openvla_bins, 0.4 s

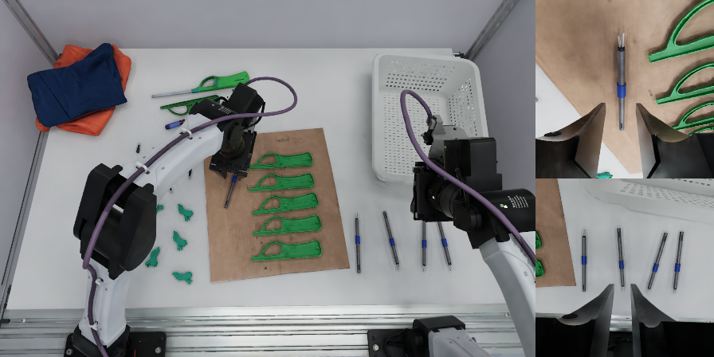R 290 50 732, -1 -11 99, 100 -3 1, 19. L -82 -10 901, 4 20 98, 97 23 -9, 27. Camera 870, 1 -39 -92

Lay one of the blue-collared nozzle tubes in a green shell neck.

128 128 128 128 128 129 50 128 128 128 128 128 128 75
